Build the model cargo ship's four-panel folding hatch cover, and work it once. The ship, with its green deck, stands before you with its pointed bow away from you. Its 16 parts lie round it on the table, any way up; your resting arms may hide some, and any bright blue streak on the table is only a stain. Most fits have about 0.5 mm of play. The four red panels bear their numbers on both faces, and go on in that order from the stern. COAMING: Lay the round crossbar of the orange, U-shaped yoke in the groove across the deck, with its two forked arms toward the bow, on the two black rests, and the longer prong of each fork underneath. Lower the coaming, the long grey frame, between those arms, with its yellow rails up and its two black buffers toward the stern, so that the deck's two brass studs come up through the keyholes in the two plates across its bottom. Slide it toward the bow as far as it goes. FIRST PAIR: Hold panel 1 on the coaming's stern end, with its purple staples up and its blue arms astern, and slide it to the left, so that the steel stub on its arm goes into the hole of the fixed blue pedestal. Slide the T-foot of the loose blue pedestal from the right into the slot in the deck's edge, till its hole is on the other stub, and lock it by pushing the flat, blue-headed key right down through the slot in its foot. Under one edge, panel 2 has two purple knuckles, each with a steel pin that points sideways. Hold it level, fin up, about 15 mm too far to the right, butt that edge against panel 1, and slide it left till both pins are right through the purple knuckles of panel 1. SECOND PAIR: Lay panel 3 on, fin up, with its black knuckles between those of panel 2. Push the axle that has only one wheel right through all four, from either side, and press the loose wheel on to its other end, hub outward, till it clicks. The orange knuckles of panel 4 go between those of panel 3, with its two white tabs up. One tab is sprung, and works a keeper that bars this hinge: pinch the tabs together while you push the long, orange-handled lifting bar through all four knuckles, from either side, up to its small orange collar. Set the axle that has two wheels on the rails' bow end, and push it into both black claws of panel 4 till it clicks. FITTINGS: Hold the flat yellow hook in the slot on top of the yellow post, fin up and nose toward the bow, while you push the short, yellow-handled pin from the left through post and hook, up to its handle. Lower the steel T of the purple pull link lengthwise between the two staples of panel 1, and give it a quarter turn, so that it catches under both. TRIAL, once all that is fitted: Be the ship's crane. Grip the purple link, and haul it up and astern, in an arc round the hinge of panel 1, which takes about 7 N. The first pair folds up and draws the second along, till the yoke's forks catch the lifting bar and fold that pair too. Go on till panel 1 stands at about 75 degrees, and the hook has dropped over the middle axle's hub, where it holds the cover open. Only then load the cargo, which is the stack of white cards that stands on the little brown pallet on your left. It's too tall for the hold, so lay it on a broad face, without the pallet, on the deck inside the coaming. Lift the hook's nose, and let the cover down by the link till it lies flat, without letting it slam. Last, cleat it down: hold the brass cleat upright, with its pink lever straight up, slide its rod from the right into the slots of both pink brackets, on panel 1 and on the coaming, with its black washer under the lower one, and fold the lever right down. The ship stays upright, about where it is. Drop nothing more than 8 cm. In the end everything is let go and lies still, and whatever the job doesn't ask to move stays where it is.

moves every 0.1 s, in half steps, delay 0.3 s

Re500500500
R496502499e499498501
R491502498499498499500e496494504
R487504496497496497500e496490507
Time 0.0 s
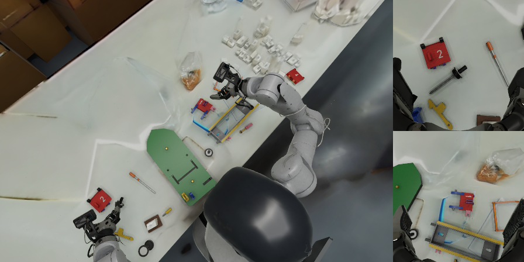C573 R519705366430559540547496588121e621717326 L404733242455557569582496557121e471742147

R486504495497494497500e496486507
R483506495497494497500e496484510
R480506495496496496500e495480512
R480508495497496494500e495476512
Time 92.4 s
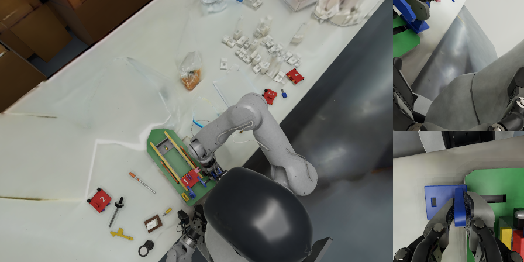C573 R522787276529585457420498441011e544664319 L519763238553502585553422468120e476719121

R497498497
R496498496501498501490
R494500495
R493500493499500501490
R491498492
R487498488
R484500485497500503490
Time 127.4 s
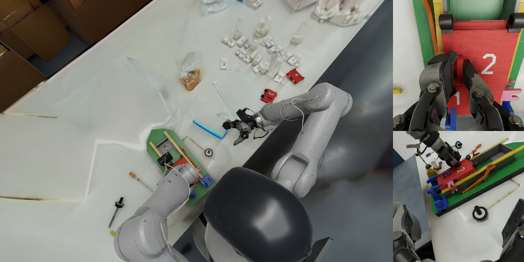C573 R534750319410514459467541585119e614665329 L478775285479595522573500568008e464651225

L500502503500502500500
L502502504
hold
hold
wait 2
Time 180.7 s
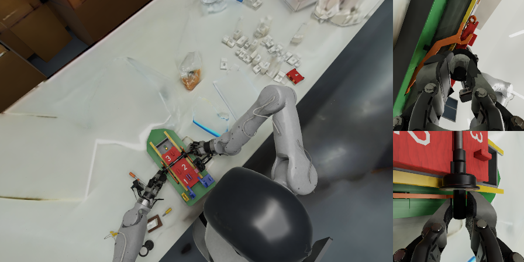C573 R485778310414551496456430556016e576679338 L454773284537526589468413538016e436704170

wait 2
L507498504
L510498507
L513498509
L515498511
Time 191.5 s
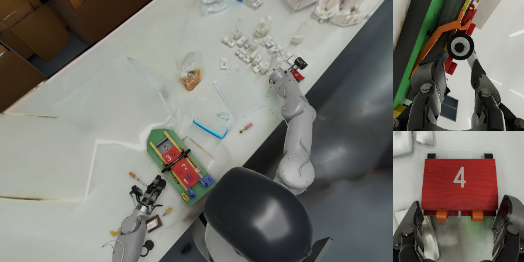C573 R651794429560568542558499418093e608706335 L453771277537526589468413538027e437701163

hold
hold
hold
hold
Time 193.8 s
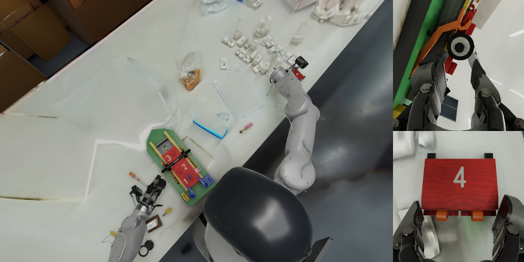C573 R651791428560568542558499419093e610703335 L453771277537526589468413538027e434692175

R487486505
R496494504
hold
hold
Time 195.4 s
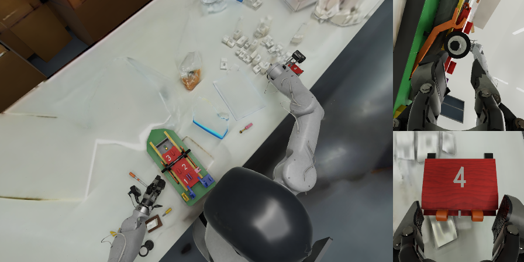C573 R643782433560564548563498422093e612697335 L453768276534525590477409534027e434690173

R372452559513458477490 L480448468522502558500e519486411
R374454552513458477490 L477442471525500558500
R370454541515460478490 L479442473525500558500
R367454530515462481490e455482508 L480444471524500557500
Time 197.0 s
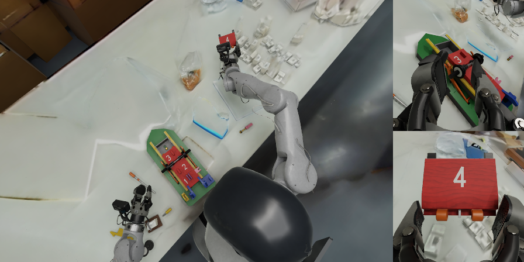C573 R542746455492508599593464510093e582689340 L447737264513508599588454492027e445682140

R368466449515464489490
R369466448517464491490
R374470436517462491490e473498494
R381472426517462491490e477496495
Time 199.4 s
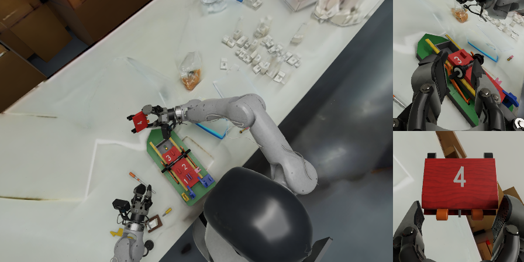C573 R433732335403494478494414551092e545677325 L447737264513508599588454492027e444682141

R527532370514456491490e481492480
R526526374512458492490
R522520390511464494490
R520520407508468494490
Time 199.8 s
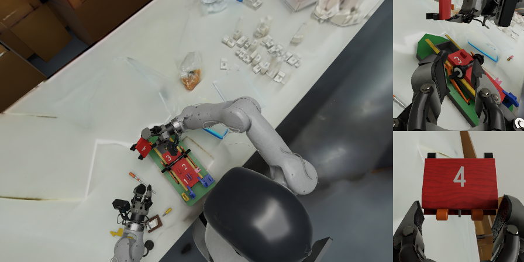C573 R437739307415504448474410536092e540675320 L447737264513508599588454492027e444682141

R514514437507478495490
R508508456506486497490
R503502479503494500490
R501500493
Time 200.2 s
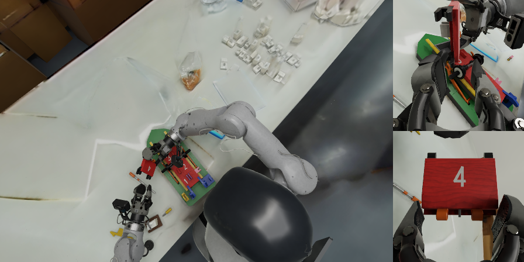C573 R441743286430512429462410521092e535674315 L447737264513508599588454492027e444682141

hold
hold
L502502504
L503504508
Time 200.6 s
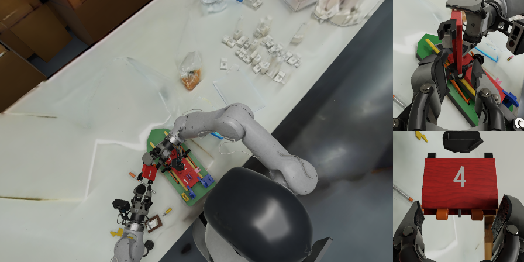C573 R441744282434514427461410518092e534673313 L447737264513508599588454492027e444682142

L503504511
L503504511
L503506511
L502506510
L502504510
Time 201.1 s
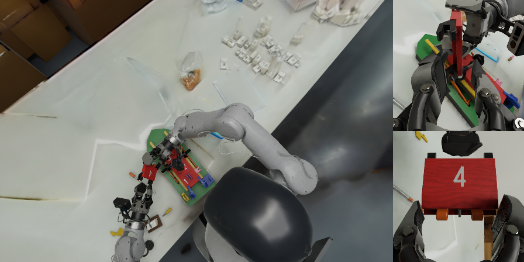C573 R442744282433514427461410518092e534673313 L448738266513508599589454492027e443682144

L501502511
L502500513
L502500513
L502500507
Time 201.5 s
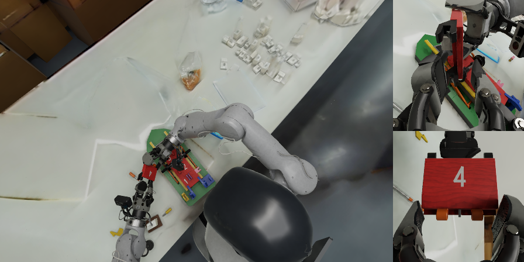C573 R442744282433514427461410518092e534673313 L448738268513508599588454492027e442681146

L502502507
L500502508
L502502513
L502502513
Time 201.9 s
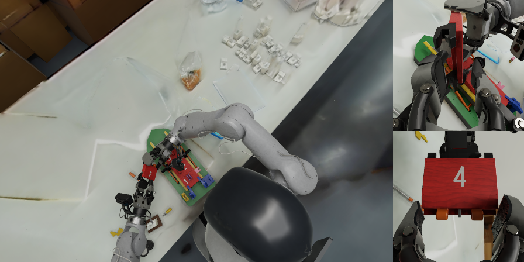C573 R442744282433514427461410518092e534673313 L448739270513508599588454492027e440681149

L502500507
L502500507
L501500511
L502500513
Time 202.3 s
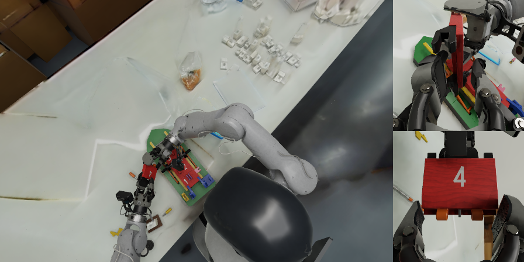C573 R442744282433514427461410518092e534673313 L449739272513508599588454492027e439681151

L501502511
L502502507
hold
hold
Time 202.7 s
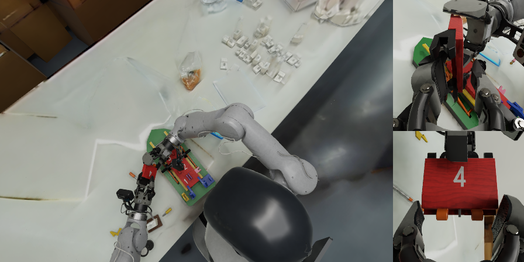C573 R442744282433514427461410518092e534673313 L449739274513508599588454492027e439681153

hold
hold
L500500500500500500473
L500500500500500500473
L500500500500500500484
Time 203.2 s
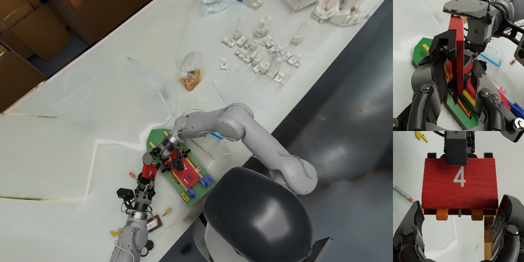C573 R442744282433514427461410518092e534673313 L449739275513508599588454492027e438681154

L500500500500500500492
L500500500500500500492
L500500500500500500492
hold
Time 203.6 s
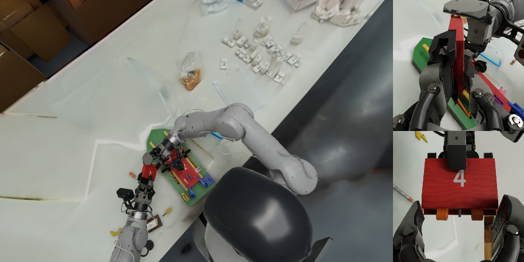C573 R442744282433514427461410518092e534673313 L449739275513508599588454492008e438681154

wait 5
R500500500500500500517
R500502500500500500517
R500502500500500500514
R501502499
R510498512
R519496523
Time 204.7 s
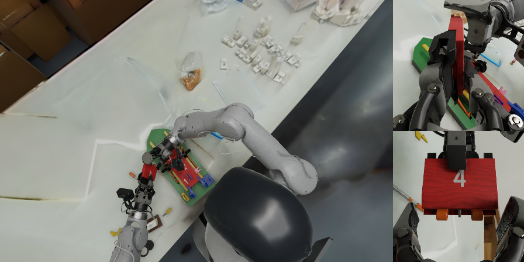C573 R442744282433514427461410518106e534673313 L449739275513508599588454492008e438681154

R530496538
R536496544
R530496538
R523496532
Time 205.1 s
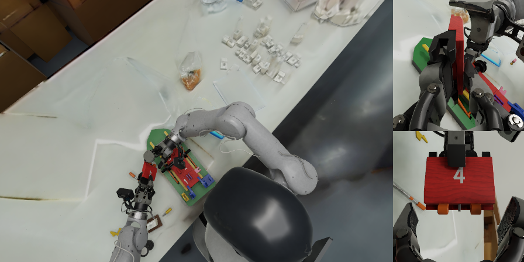C573 R444743284434513426461410518107e535673314 L449739275513508599588454492009e438681154

R512500516e518500516
R506502508e510502512
hold
hold
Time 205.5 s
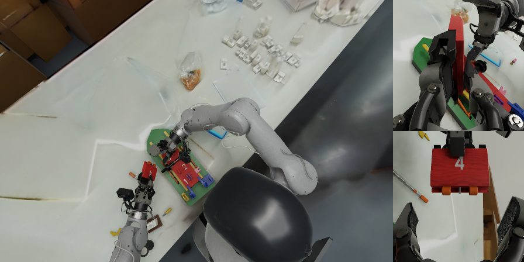C573 R449743290434514426461410518107e539671317 L449739275513508599588454492009e438681154

hold
hold
R507484507504498496460 L503500503503506508492
R516466509508496494460 L507500507508512518492
R536436520521488489460 L513502509514522532492
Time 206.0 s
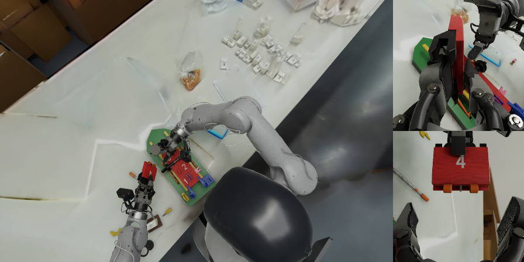C573 R450743291434514427461410518107e540670318 L449739275513508599588454492009e438681154

R555416529530484482460 L519504512517530543492
R573426545541478476466 L518508516519534550492
R590450550548474471480e548410460 L519506518522534553492
R586506551550476472494e530448473 L519506518522534553492
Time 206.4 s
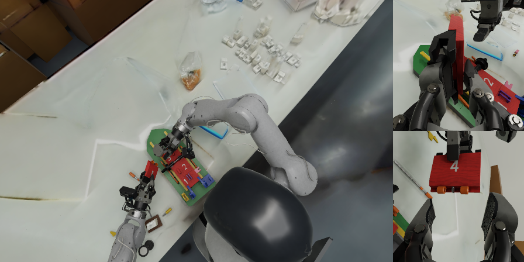C573 R456735293439525425454412508057e544661316 L452739275524503597593471478009e437681159

R577544546543478477500 L521506516521536554492
R546570512528486482500 L519506518521536554492
R513570482515492489500 L519504518522536553492
R500554470505496494500 L519504518524536554492
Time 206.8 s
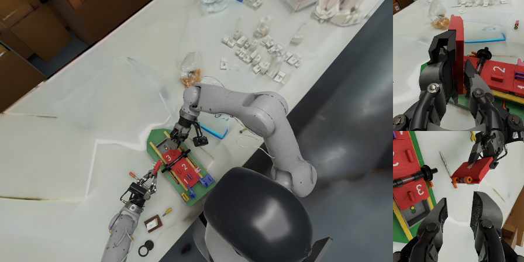C573 R473731302461559429439426471030e550645309 L458742277547503588587513453009e435682169

R496534472e490512505 L518504519522536556492
R495514485e500506508 L519502518521536554492
R498504493 L518500519522536553492
L519502518524538554492
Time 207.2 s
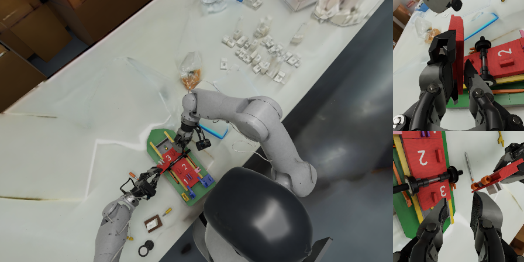C573 R476743300469568434436433461030e546646306 L462745279566512574559551438009e434680179

L521502519522538556492
L519502518522536556492
L516502518522536556492
L518504516522536553492
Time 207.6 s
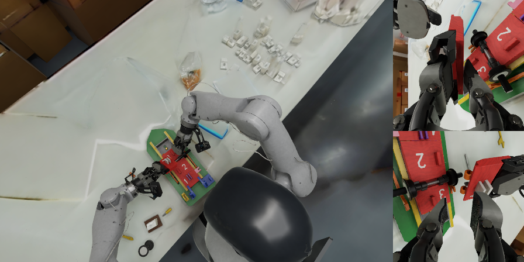C573 R476743298469568434436433462030e546646306 L466748281576530557516577438009e436675188

L519502518521534551492
L518502513516528545492
L515500511514526538492
L509502508511518526492
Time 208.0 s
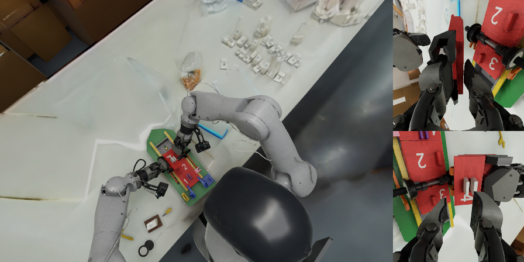C573 R476744298469568434436433461030e546647306 L468750285573552544469583454009e439667195

L506500505506512517492
L501500501503506508492
Re506502508
Re506502508
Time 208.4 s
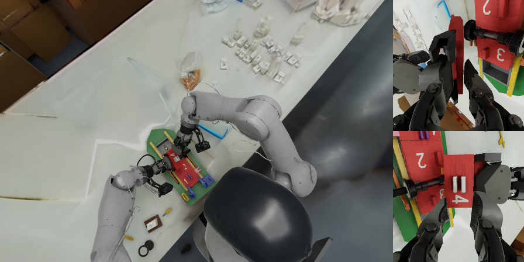C573 R476744298469568434436433461030e546647307 L469751287566564539444577468009e442660199

hold
hold
hold
R498504496
